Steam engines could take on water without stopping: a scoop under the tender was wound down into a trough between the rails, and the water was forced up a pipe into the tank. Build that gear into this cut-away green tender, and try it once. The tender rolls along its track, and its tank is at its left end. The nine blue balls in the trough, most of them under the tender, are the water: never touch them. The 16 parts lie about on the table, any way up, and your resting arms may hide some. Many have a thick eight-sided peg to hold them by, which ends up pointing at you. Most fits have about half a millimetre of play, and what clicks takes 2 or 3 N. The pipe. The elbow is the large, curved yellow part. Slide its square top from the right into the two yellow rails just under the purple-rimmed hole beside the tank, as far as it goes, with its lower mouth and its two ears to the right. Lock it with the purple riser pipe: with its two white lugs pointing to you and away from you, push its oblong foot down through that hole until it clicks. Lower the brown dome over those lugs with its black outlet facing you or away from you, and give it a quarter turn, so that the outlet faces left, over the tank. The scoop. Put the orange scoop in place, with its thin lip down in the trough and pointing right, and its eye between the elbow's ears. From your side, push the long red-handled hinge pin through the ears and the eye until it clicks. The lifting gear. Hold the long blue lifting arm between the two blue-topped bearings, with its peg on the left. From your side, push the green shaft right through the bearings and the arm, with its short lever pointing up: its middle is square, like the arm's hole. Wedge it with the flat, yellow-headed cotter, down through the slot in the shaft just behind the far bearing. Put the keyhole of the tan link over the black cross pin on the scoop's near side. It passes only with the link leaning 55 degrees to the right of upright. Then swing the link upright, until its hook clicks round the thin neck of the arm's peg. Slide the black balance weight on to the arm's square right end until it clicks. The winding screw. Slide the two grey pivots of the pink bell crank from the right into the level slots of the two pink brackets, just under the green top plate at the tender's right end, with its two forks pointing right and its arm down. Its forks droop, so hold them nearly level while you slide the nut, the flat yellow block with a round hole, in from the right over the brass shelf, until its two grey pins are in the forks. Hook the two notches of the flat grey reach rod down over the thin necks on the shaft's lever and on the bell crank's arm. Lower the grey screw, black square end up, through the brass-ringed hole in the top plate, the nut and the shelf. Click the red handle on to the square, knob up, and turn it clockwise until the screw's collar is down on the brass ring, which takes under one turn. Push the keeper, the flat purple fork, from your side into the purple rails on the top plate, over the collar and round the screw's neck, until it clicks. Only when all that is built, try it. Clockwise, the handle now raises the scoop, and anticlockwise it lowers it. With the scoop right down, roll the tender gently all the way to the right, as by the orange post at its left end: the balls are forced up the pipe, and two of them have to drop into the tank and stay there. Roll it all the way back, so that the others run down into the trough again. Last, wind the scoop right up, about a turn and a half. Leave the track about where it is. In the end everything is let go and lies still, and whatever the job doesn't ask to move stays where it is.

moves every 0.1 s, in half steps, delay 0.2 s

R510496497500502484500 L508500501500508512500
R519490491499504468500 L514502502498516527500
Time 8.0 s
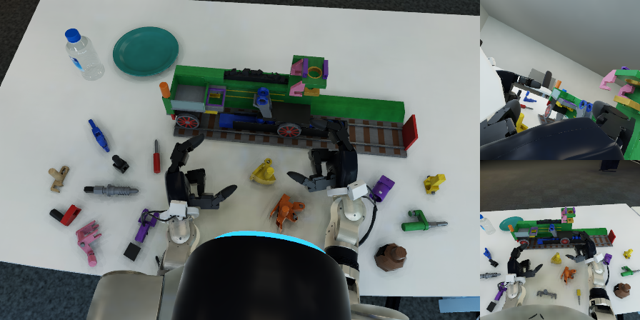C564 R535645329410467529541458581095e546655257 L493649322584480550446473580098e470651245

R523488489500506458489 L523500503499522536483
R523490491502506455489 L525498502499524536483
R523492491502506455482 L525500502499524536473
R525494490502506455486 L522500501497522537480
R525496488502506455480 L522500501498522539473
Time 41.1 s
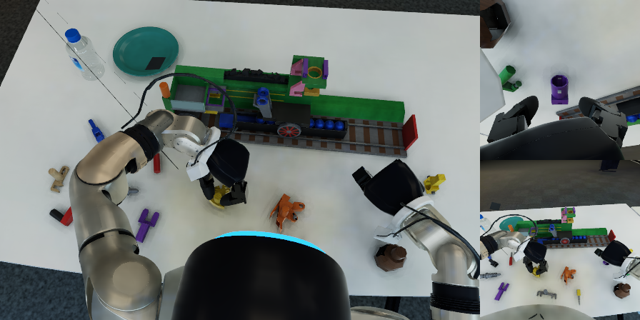C564 R575660311530588537422500563055e578638240 L493661309474591468591511459014e454615299

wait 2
L500486500
L500472500500500502490
L503468508510502515490
L508474515518504526490
L509486519525506533490
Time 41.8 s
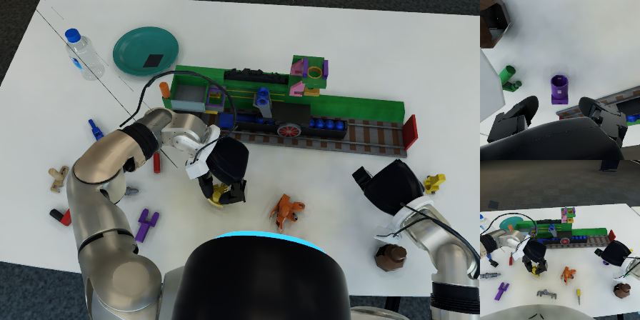C564 R575660311530588537422500563055e578638240 L493658309471591470590515459014e454613300

L509494521527506532490
L507500523531508530490
L506500525535508529490
L506500527538510527490
L506498527540512526490
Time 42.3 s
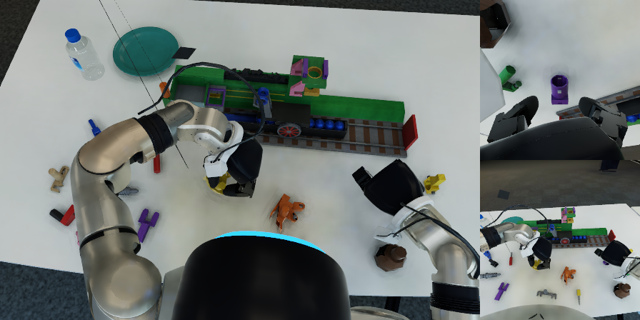C564 R575660311530588537422500563055e578638240 L495656314450586491581543461014e458608302

L506498527542512522490
L506496529543512518490
L506496529545514516490
L508496529544518514490
L508494529546520509490
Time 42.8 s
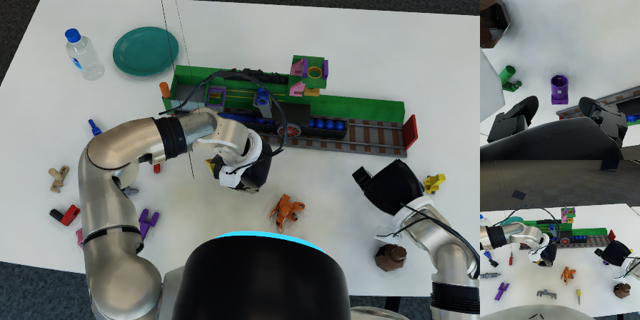C564 R575660311530588537422500563055e578638240 L496657319438576520569565470014e460607303

L509494531545520506490
L509492531545520502490
L509494531544522500490
L508496527544524496490
L508494529544524494490
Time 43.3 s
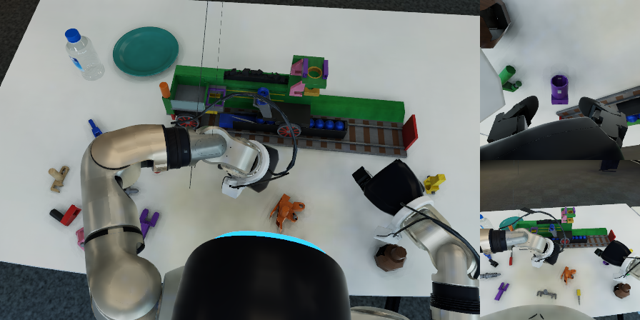C564 R575660311530588537422500563055e578638240 L498657324441562552563576481014e460608303

L510494529541526490490
L512494527541528490490
L510494527538528486490
L512492527538530484490
L511492537534528483490e476520487
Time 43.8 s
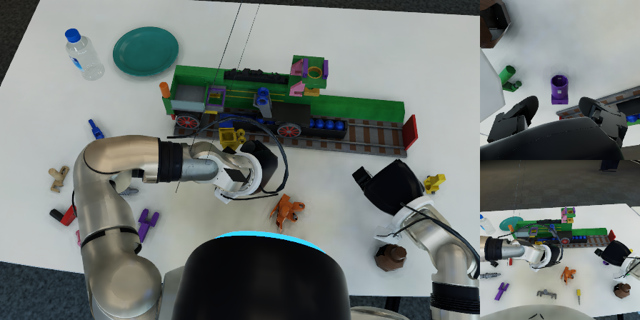C564 R575660311530588537422500563055e578638240 L499658330457547577565575491014e457610302

L515492544530528484490e482518488
L514492557521518489490
L511490561515508494490
L506492544508502497490
L505490538506500497490
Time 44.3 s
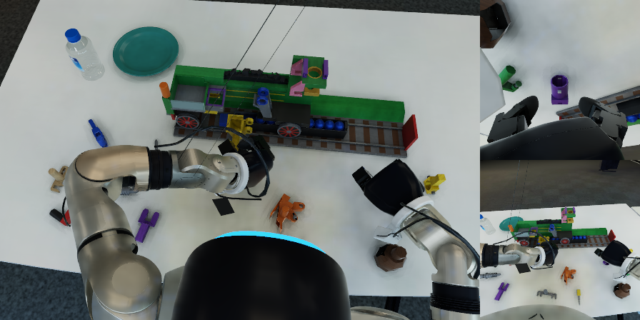C564 R575660311530588537422500563055e578638240 L502659338475537589570571491014e454613300

L507490535
L507490535
L504490530
L503490522
L503488520
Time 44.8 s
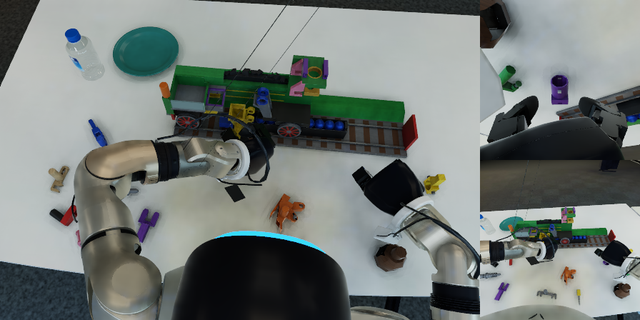C564 R575660311530588537422500563055e578638240 L502660345475537590571570491014e457614301

L501488520
L501488522
L501488524
L503488518
L502488512
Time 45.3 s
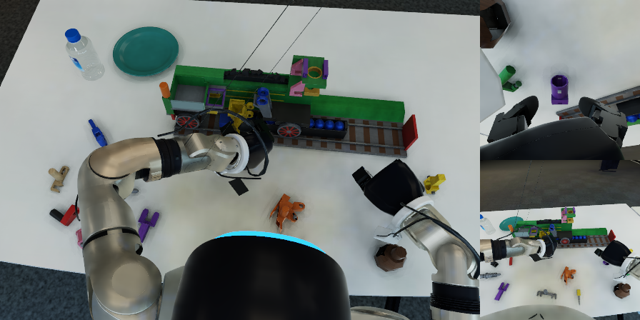C564 R575660311530588537422500563055e578638240 L502660348475537590571570491014e458613301

L503488508e505486503
L503488508e505486503
L501492504
hold
hold
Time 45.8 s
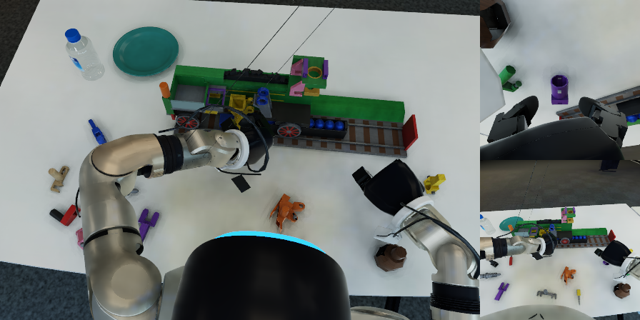C564 R575660311530588537422500563055e578638240 L502659349476535591571570492014e459612302

hold
hold
hold
hold
hold
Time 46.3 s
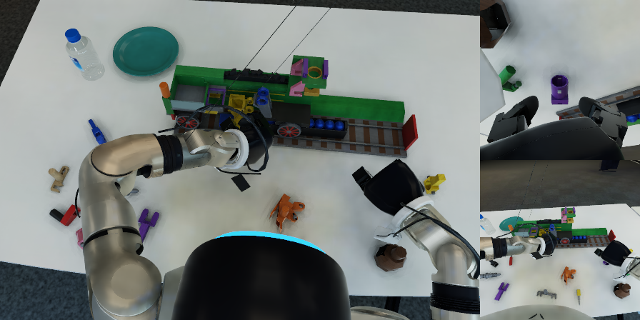C564 R575660311530588537422500563055e578638240 L502659349475535590571570492014e459612302

L500502500
L499504496
L497506496500502502490
L497508496
L493508497
L492504499
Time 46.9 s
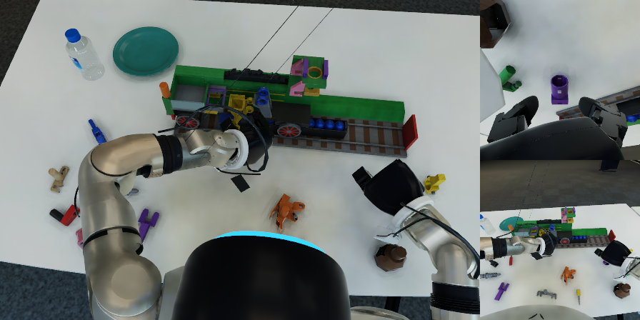C564 R575660311530588537422500563055e578638240 L502659349476535590571570492014e458612302

L490504499
L492504499
L492504497
L492504497
L492504497
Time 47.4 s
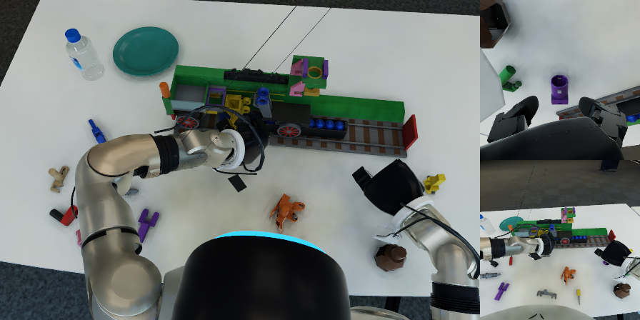C564 R575660311530588537422500563055e578638240 L500659349475535590571570492014e457612301

L492504499
L494502499
L494502499e500490502
L494502499e500490502
L493502497
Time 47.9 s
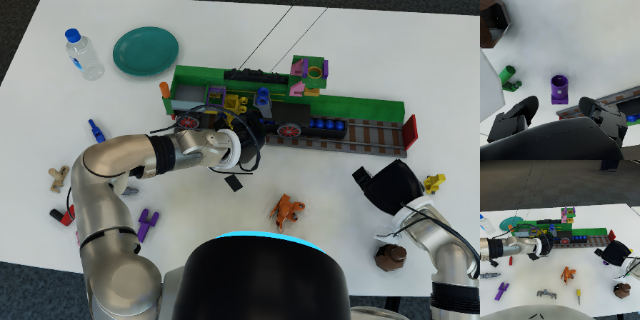C564 R575660311530588537422500563055e578638240 L498659350475534591570571492014e456611301

L495502497
hold
hold
hold
hold
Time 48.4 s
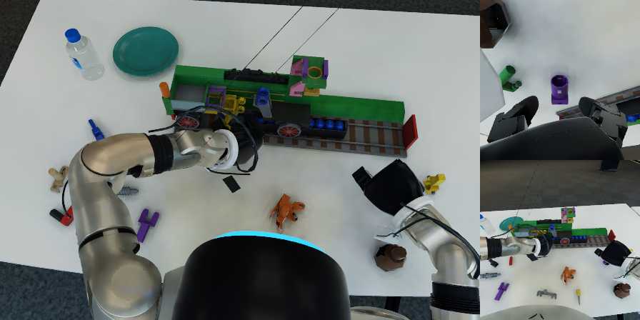C564 R575660311530588537422500563055e578638240 L497659349476535591570571492014e456610301

L498500500
L498498500
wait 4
L498500500
L496500503
L496500503
L494500501
L492500501
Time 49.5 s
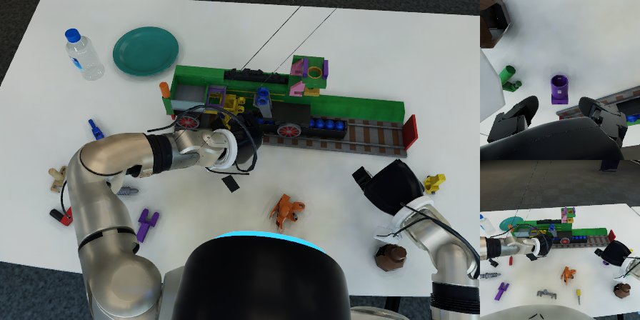C564 R575660311530588537422500563055e578638240 L497659349476535591571570491014e455610301

L492500501
L496502501500498500490
L496502501
L496502501
hold
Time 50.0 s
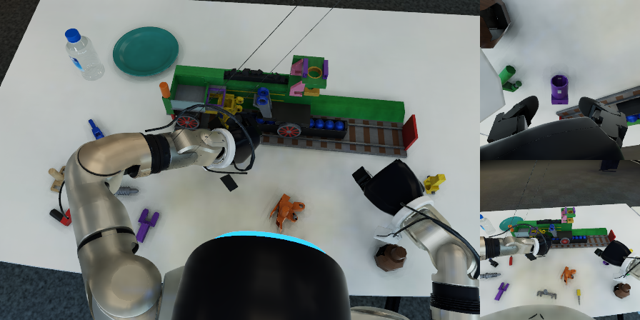C564 R575660311530588537422500563055e578638240 L496658350476535590571570492014e455610301

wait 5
L492500501500496502490
L486500504502492502490
L482500503500492502490
L482500503
L480500503
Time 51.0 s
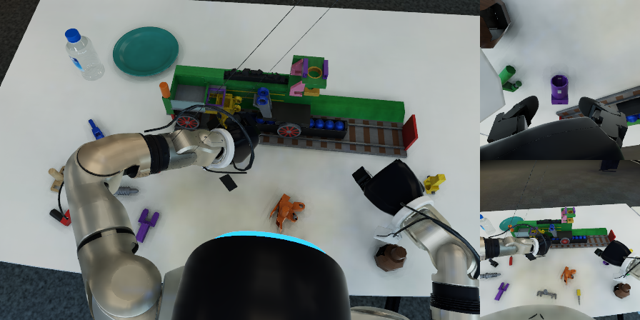C564 R575660311530588537422500563055e578638240 L495658350474535590571570494014e454610301

L488500502
L488500502
L488500502
L488500502
L490500501
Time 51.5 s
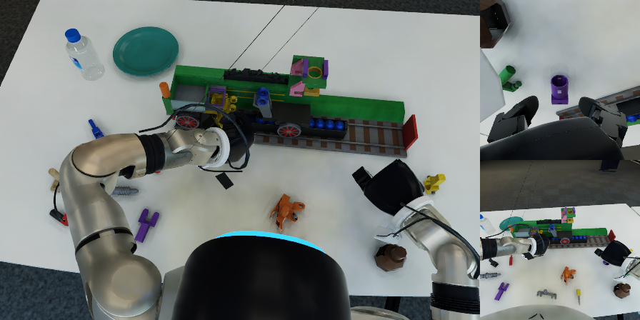C564 R575660311530588537422500563055e578638240 L492658350473536589571570494014e453609300

L490500501
L492500501
L492500501
L494500501
L494500501
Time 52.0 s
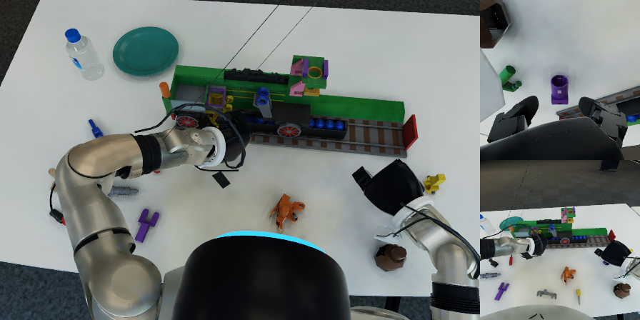C564 R575660311530588537422500563055e578638240 L491658350472536589571570494014e452609300

L494500501
L494500501
L494500501
L494500501
L494500501
L496500503
L496500503
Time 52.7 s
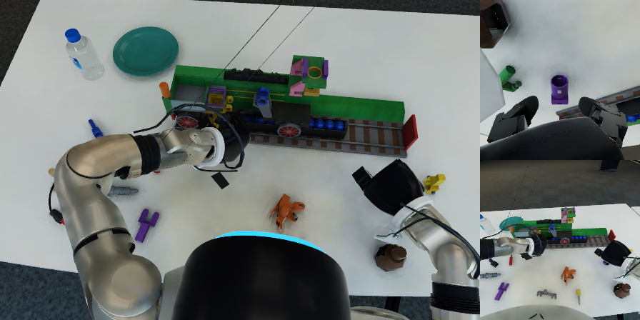C564 R575660311530588537422500563055e578638240 L491658350473536589571570494014e452609300

hold
L500502502
hold
L500502502500500502517
L500500502500500500517
L500500502500500500514
L506498501502502498509
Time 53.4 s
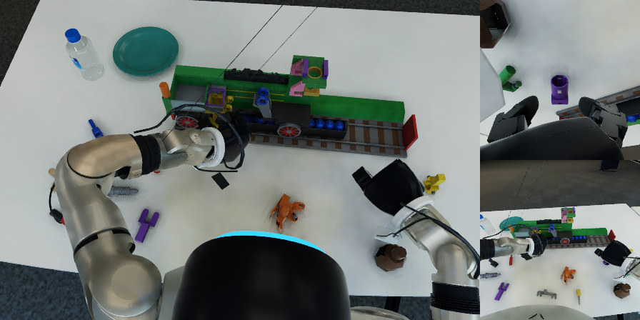C564 R575660311530588537422500563055e578638240 L490659350471535589570571494017e452609300

L508498499502502498507
L510498499502502498506
L510498499500502498506
L508498499500502498505
R497516494 L513492480500502498505
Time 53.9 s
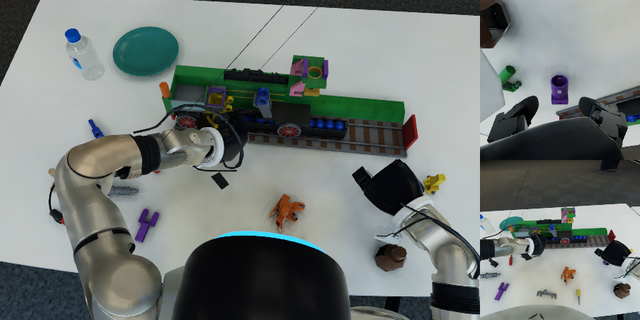C564 R575660311530588537422500563055e578638240 L490659351471534589570571495021e451609300

R493532491 L519484461498502498505
R497544496 L522478446486506490505
R503546504 L522476442475510483505
R509542509 L520478446468514476505
R510534511 L523480452464518475505
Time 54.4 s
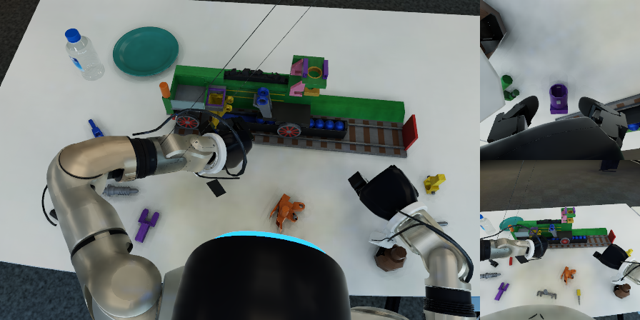C564 R574666311529588537422499563055e577640239 L492655344474540588573568491021e449606298

R507520507500498498460 L522482456462518473505
R502512502500498498460 L520482457462518473505
R500504500500498500460 L518482457462516473505
R500500502500500500473 L518482459462518473505
R500500502500500500475 L518482459462518473500
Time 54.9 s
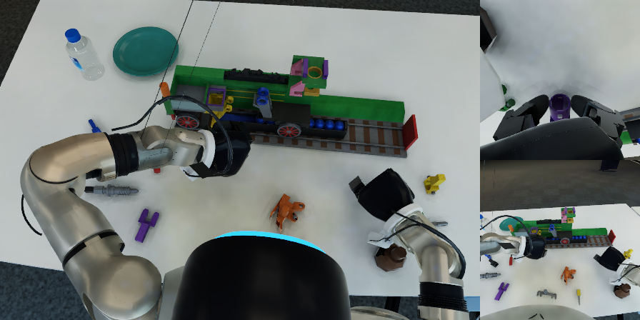C564 R576670312529588537422500562029e576641240 L495651335495565576581547465021e445602295

R500500500500500500475 L516480459462516475500
R500500500500500500475 L508486475473508484500
L509488476476508485500
L509488478477508483500
L507486479477508483500
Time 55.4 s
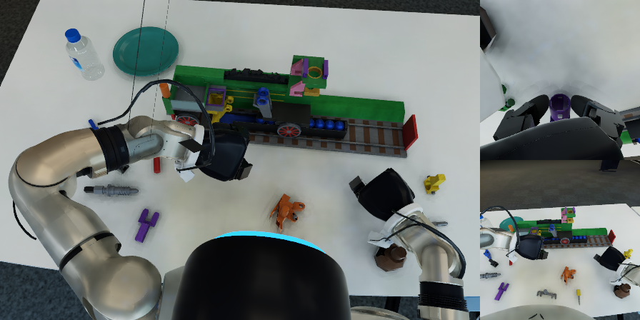C564 R576670312529588537422500562029e576641240 L498649327513580558582524448021e443600294

L504488487484504488500
L504490487487504492500
L504490487486504490500
L506490485484506488500
L506490487484504488500
